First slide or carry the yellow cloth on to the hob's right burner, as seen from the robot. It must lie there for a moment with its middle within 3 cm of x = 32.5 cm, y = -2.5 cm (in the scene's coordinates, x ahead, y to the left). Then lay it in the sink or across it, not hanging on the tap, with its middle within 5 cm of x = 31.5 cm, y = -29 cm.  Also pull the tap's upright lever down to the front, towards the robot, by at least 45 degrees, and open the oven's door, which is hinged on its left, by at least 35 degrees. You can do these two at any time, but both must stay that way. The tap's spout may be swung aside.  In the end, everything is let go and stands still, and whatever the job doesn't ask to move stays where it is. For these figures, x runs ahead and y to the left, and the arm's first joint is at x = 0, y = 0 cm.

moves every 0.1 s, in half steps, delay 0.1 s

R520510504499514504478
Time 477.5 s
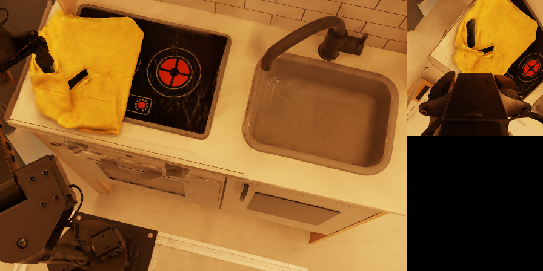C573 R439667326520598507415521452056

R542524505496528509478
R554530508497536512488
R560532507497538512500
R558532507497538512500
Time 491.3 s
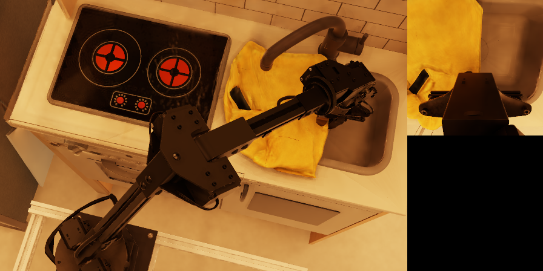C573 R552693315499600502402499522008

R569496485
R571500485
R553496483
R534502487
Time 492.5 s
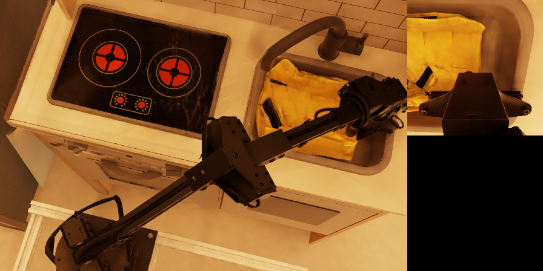C573 R565705315497600501403497523008

R517484496503500495492
R515478495503500495517
R515474497503500495517
R515474497503500495513
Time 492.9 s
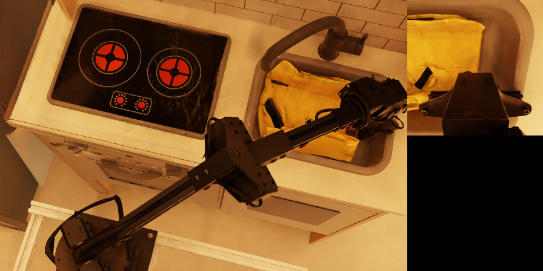C573 R566706315497600501403497523017

R515474495503500495500
R516474493501500494500
R510480494
R506488493
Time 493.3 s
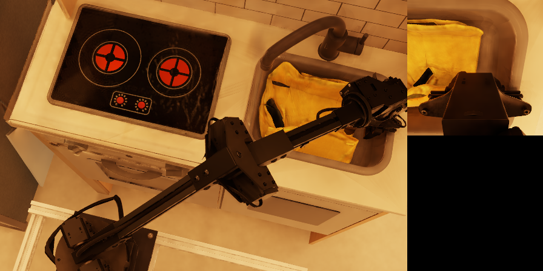C573 R567705315499600502403498522024

R503494497
R503494497
R502494500
hold
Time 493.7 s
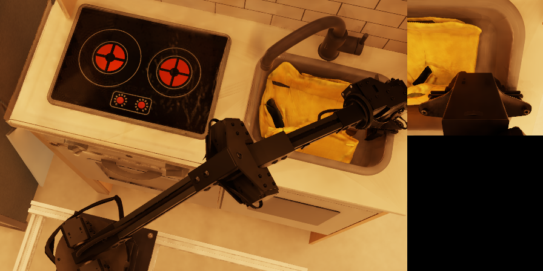C573 R567705315499600502403498523024

hold
hold
hold
hold
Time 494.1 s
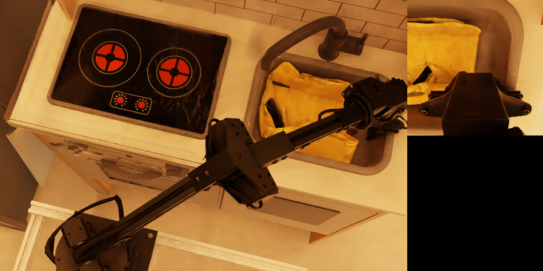C573 R567704315499600502403499523024

hold
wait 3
R497460503505484497500
R494420509510470494500
R495416515512466492500
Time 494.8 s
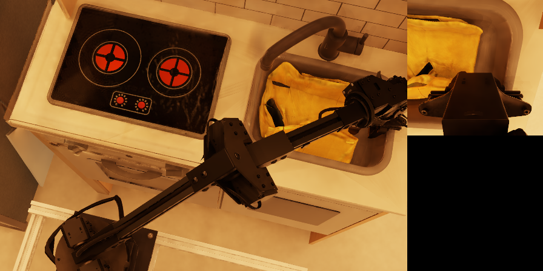C573 R568699315501600503401500514024

R494440519512464494500
R493464521509464496500
R492478525510464494500
R493484531510464492531
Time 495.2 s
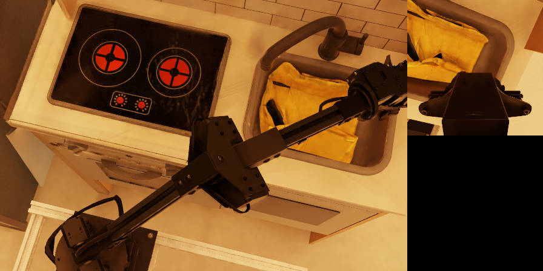C573 R567688317503599511401504488024

R493482531510464492531
R495486532510464490518
R497488532510464490500
R496488534511464488500
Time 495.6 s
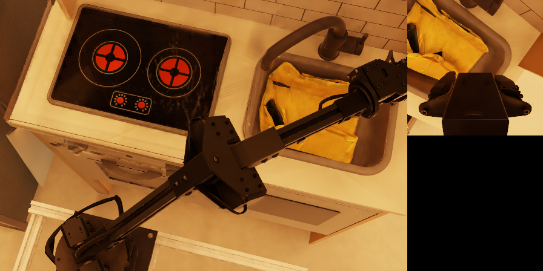C573 R567684320504598518407510464055

R494488536511464488500
R492488537511464488500
R494486537511464486500
R494488537509464486500
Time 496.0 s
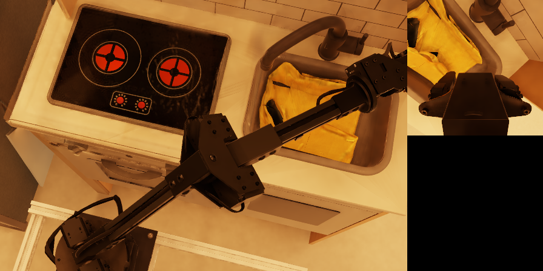C573 R567682325506596526421520442055

R492488535509464486500
R492486537509464486500
R493484539510464484500
R493486539510464484500
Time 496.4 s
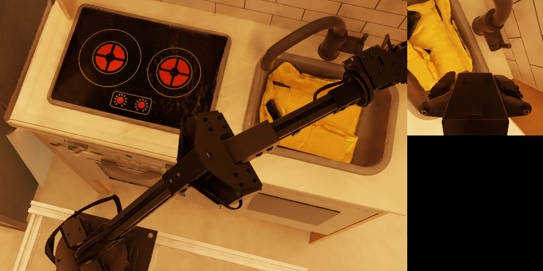C573 R566679330507594533441530425055

R493486539510466484500
R494494546510464484500
R497502551510464484500
R500516545507474489500
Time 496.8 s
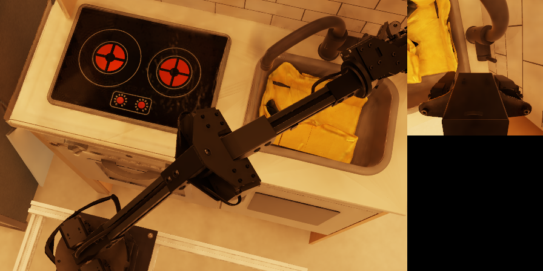C573 R566675336509591541467541415055

R498538534501486496500
R496540528498490498500
R495528523500494498500
R496522518
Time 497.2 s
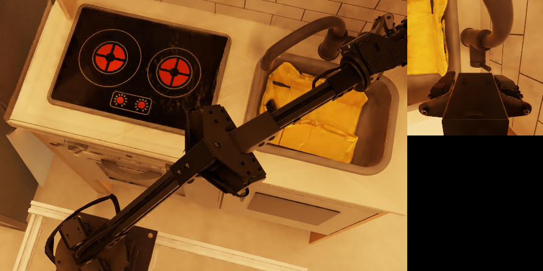C573 R567679340508590542477543413055

R495522511
R496524509
R494526509
R491528510
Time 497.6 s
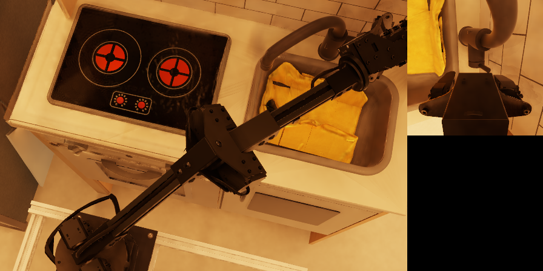C573 R567681341510590543478544413055

R494528509
R494520509
R492516508
R491514510
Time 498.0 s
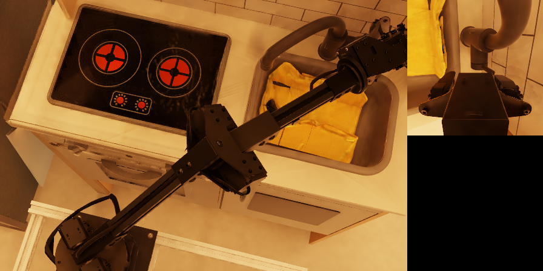C573 R567683341510590543478544413055

R494510509
R494510507
R492512508
R494508507
R497506505
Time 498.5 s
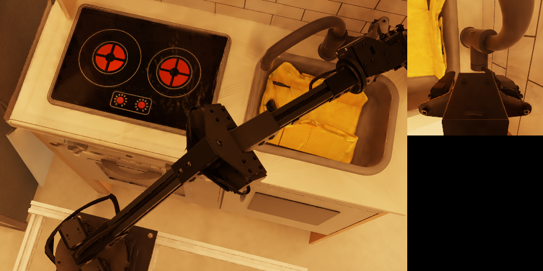C573 R567684342510590543478545413055

R499504504
hold
hold
R495498485498500498500
R491498467497502497500
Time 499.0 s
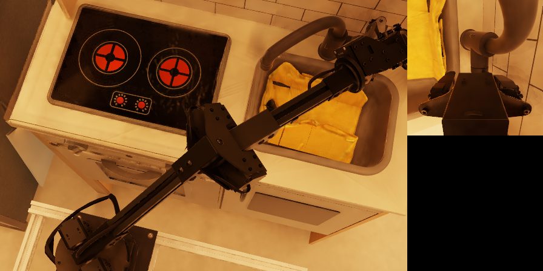C573 R567685342510590543479545413055

R489502459495502497500
R494508455495502497500
R495516460494504499500
R496520464
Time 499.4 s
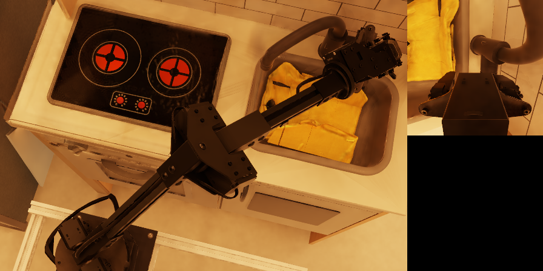C573 R563686339511590542481544412055

R499518467496502499500
R501518469
R501478469
R499442467500504502500
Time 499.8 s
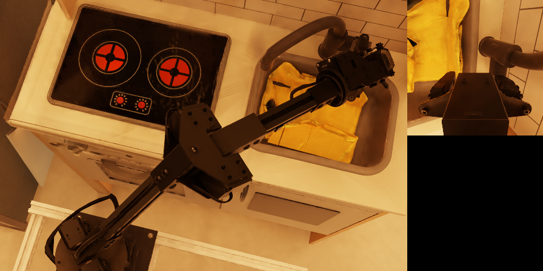C573 R562688336513590541482543412055

R502458472
R508476481
R503494488
R503498488
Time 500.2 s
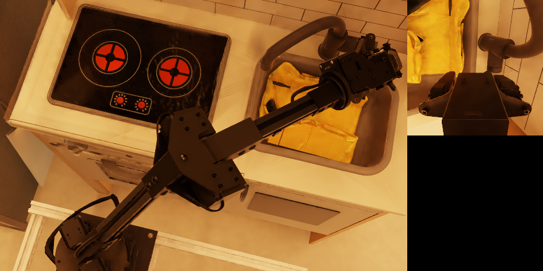C573 R562682333513590542482544412055

R502500490
R503500488
R502500490
R501498494
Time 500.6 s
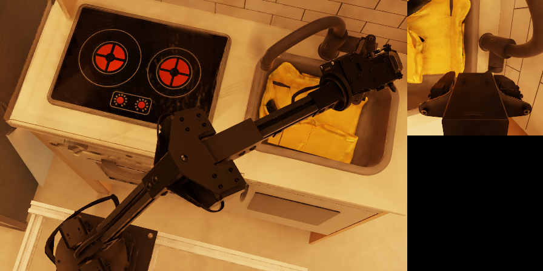C573 R562682333513590542481543412055

hold
hold
hold
R481494477490508506500
R461490454483516512500
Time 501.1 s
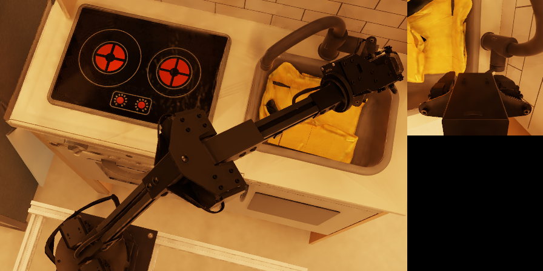C573 R561682331512591539479541411055

R464482459486514509500
R459480464488514506500
R445488461488518508500
R442490464488518508500
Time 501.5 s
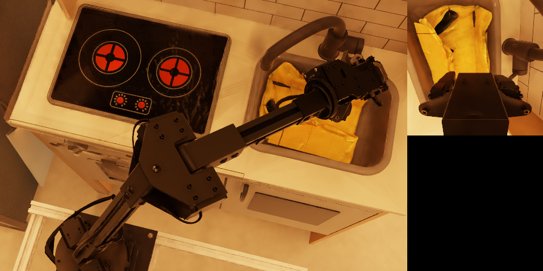C573 R553681322508596527465528411055

R440490474493514505500
R435496481495514503500
R434498483498516502500
R456496494500506500500
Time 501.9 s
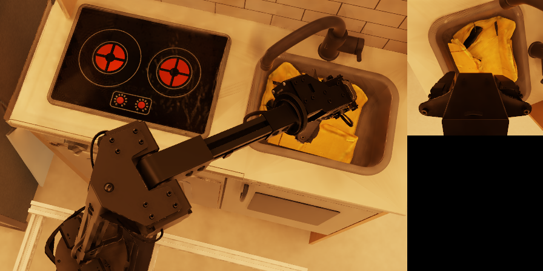C573 R541682313505598519449519416055

R455496498500506500500
R440504493498512502500
R428504490498512502500
R453498500
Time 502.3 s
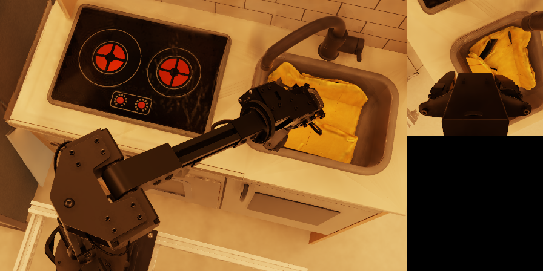C573 R530683309503599516440515421055

R455498498500506498500
R441502491498512502500
R429502488498512502500
R455498498500506498500
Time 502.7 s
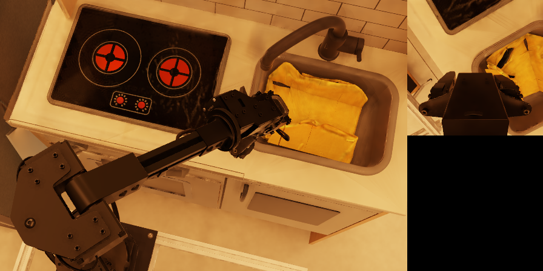C573 R519684306501599513432511427055

R455500498500504498500
R440504493498512500500
R427504489498512502500
R455498498
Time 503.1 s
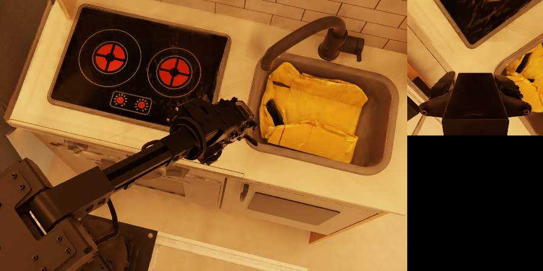C573 R507685303500599510425507435055

R455500498500504498500
R441504491500512500500
R427506487500510502500
R454502496
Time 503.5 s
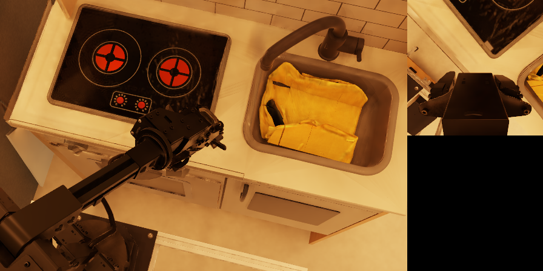C573 R496686300499600508418503443055

R454502496500504498500
R441504491498512500500
R429504488498508502500
R452502495
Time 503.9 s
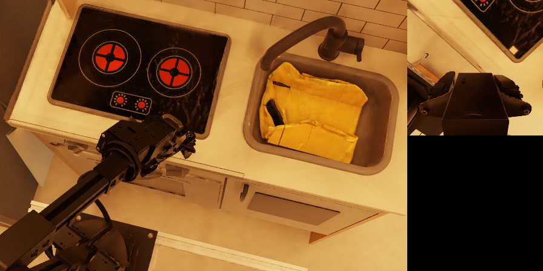C573 R486688297498600506412501452055

R450504493498502500500
R437510488496510499500
R424512483496506499500
R449506490
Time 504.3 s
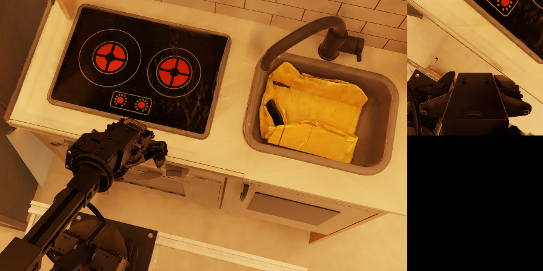C573 R475689295498600504407499462055

R458522497500492500500
R456544496
R454550494500494498500
R464558496500490500500
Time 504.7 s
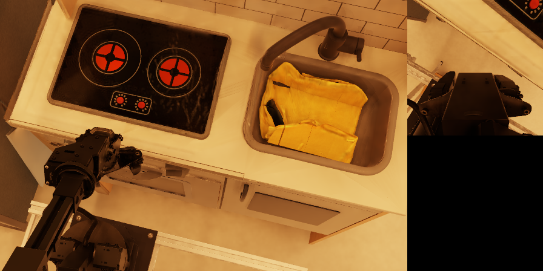C573 R466695293498600504406500465055

R473568500502488500500
R480564498498492500500
R482566496498490500500
R484570500502486500500
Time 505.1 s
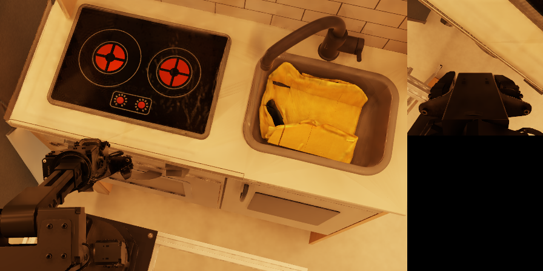C573 R461707295498600507408501461055

R485564495498488502500
R489564502498478500500
R491568514504468499500
R494550507500476498500
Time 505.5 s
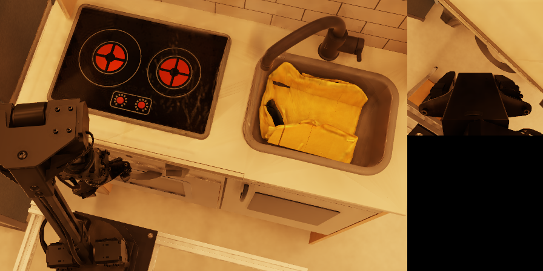C573 R459720295497600509413502451055

R496544509500478498500
R496544520506476499500
R496544520506478499500
R498528510502488498500
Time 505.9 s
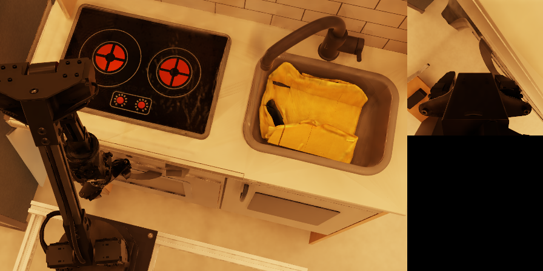C573 R459729297497599510422504438055

R498522508
R498522510
R498524508
R499520506
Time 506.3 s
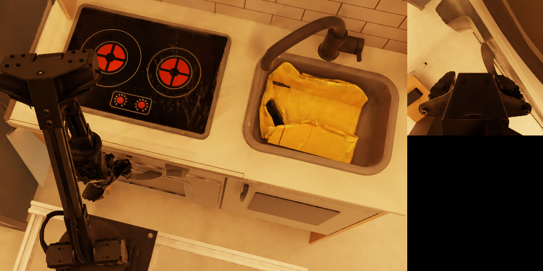C573 R458734298497599509424503435055

R498518508
R498516508
R498520508
R498524508
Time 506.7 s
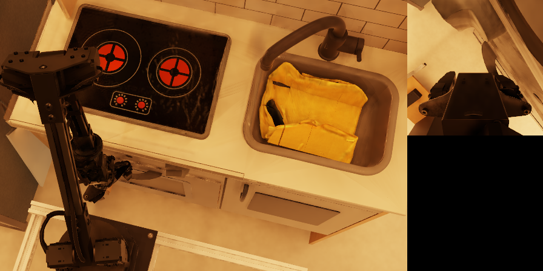C573 R458735298497599510424504436055

R498522508
R496520509
R496520507
R496520507
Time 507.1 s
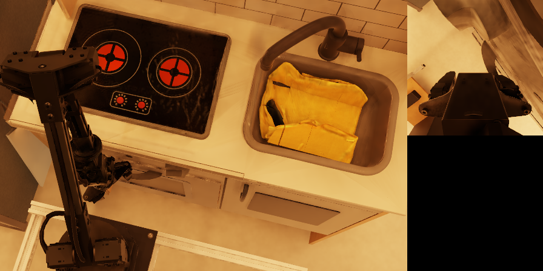C573 R458735298497599512423505436055

R498520508
R498520508
R496520507
R496520507
R496520507
R498520508
R498520508
R496520507
R496520507
R487512493498510502500
R476506478493524503500
R470508469484526500500
R466508459476520499500
R465510465475518494500
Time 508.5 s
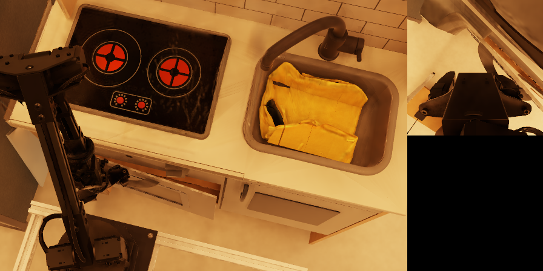C573 R455735295497600508411501455056

R465510474475516492500
R468510480476518488500
R469510485477516484500
R468512487480514481500
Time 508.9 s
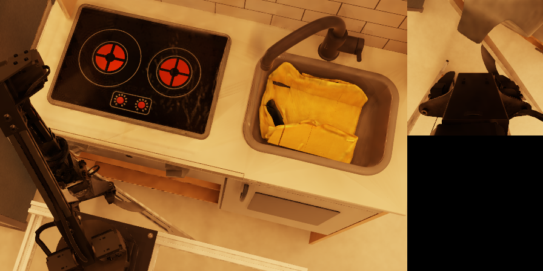C573 R449735289503599490404500473056

R470514489482512480500
R470514489484514480500
R467514491486516480500
R469514493487514485500
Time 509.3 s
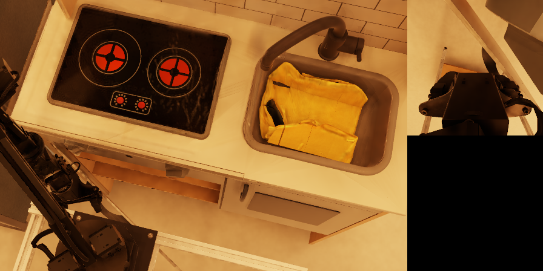C573 R444735286515595473402512487056

R473514494488512489500
R476512497490512491500
R484512500497506497500
R484512500496504499500
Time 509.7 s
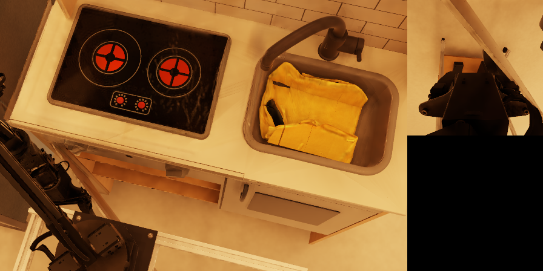C573 R441735284520590462402520497056

R482512500492510498500
R480512499492512498500
R480512499492510498500
R485512501
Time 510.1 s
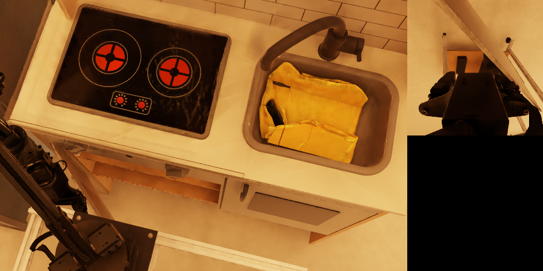C573 R438735283518587455403523504056

R491512502
R493512505
R493512505
R493512505
R493512505
R493512505
R495512503
R495512503
R493512505
R493512505
R493512503
R493512503
R490496510
R485480513503498505500
R471464530509496506500
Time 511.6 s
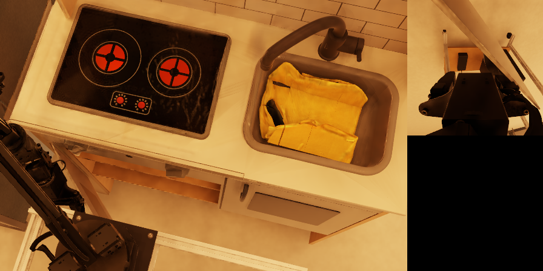C573 R437735283518586452403523505056

R461454544513496505500
R457450552519494506500
R459446552521492507500
R484438544526486510500
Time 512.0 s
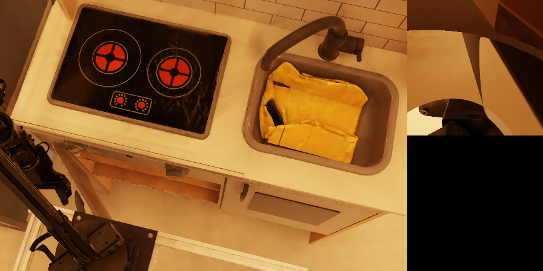C573 R432726290518589459403522506056

R504430538533484516500
R526422530534488520500
R544420522532490522500
R561420512524494522500
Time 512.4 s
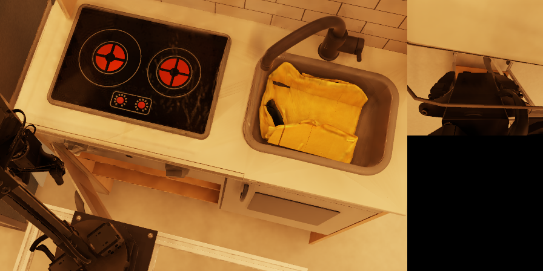C573 R434712296513597478401513498056

R569422501520500521500
R577424493519504517500
R579426493519506515500
R581426494522506511500
